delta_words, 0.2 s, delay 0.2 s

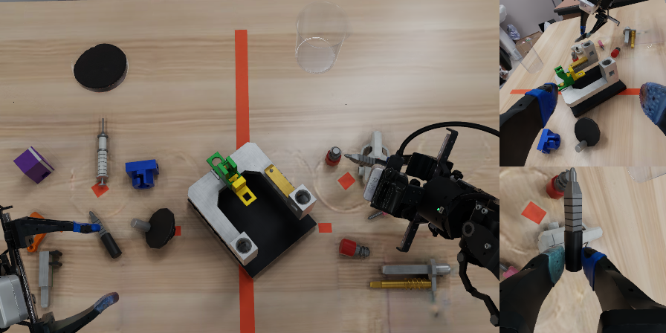R 191 755 238, -37 71 60, 31 -52 80, 15. L -156 619 89, 94 16 30, 25 30 -92, 69. Camera 816, 0 95 30, 100 0 0

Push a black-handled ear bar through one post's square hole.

R left 10 up 8 away 5 tipaway 5 ccw 16 tipright 5 close 15 L right 0 open 1
